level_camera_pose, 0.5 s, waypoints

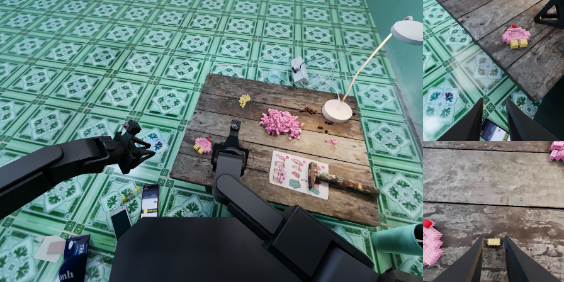R 61 556 285, 12 75 65, 98 1 -20, 25. L -191 508 259, 60 68 43, 58 1 -82, 28. Base. Camera 570, 0 87 50, 100 0 0
R515639321512575565598501480025 L452627315560568543558501418028 B500500500

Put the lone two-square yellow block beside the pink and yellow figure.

R515637320512576563598501480027 L464626316548570553574500433029
